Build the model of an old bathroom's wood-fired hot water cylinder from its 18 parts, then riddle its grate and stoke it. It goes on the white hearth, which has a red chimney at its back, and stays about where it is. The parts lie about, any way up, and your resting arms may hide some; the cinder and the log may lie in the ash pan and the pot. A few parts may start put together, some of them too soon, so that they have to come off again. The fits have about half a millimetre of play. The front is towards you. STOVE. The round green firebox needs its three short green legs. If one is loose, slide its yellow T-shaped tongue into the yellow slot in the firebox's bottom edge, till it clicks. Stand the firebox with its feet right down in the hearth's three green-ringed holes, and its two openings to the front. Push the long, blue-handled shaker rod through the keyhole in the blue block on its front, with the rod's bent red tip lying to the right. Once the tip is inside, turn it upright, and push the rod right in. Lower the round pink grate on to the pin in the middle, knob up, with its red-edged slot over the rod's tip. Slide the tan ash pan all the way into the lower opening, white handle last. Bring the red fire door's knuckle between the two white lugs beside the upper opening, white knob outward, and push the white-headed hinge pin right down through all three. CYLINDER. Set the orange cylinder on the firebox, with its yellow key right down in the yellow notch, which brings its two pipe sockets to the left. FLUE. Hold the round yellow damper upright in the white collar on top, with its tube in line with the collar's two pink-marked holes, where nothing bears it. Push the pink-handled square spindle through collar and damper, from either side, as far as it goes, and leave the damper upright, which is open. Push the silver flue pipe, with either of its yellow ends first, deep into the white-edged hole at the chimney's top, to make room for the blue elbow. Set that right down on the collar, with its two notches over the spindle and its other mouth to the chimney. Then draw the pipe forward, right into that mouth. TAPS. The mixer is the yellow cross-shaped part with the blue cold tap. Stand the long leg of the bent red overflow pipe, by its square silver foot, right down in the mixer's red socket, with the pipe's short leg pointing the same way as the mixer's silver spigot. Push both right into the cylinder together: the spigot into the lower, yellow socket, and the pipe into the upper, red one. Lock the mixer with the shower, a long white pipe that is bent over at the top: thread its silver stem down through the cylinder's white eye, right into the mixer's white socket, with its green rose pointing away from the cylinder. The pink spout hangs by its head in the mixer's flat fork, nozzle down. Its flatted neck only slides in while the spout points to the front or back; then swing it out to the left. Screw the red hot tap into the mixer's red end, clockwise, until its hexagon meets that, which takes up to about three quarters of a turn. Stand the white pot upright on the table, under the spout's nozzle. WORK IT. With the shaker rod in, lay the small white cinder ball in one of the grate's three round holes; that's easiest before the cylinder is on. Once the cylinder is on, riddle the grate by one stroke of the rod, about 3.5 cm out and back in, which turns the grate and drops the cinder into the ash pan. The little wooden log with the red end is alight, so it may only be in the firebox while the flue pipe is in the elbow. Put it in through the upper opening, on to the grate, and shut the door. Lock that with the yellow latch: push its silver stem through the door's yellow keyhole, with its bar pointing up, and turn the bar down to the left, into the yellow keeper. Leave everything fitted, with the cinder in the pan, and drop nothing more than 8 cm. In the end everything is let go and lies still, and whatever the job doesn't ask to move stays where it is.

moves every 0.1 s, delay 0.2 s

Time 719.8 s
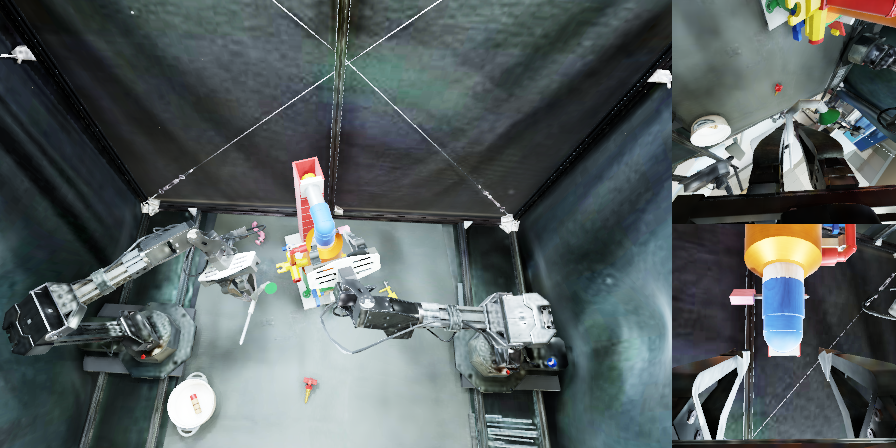C564 R503707347473546584595500530061 L463740319552575461583445506010

L504481505505515486492
L504481506505515486492
L504482506505514486492
L504482507505514486492
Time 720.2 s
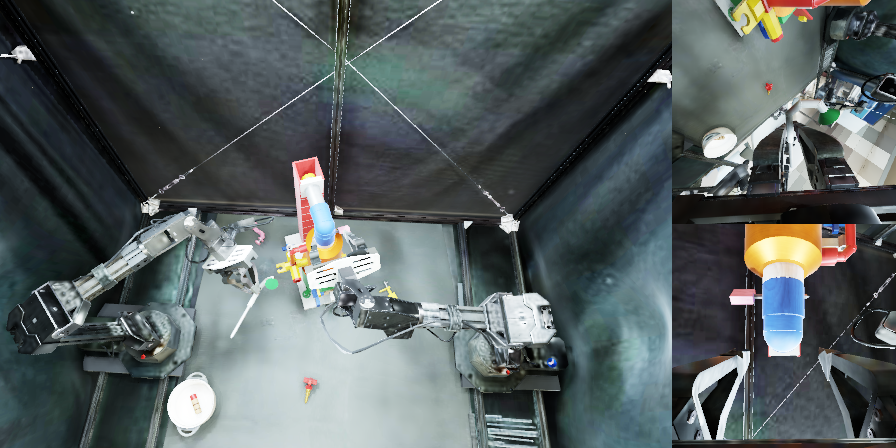C564 R503707347473546584595500530061 L465733321558569456571431486010

L504482507505514486492
L504483507505514486492
L504482507506514485492
L504483507506514485492
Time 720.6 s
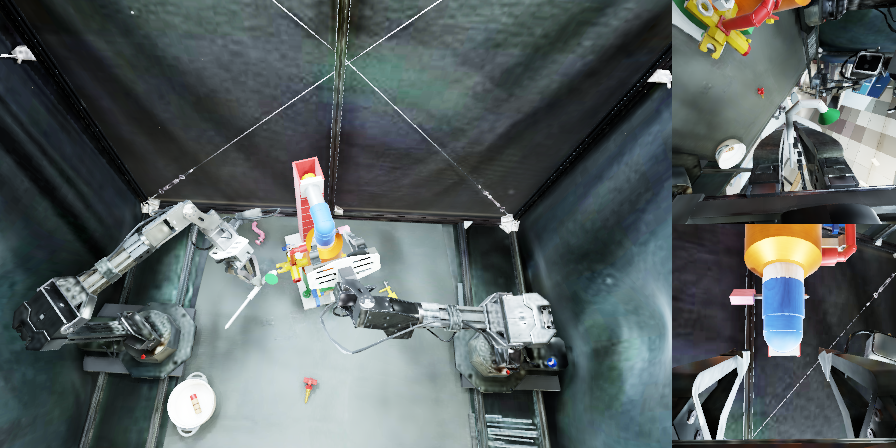C564 R503707347473546584595500530061 L467726323562562451554422469010

L504483507506514485492
L504484508506513485492
L504484508506513484492
L504485509506513484492
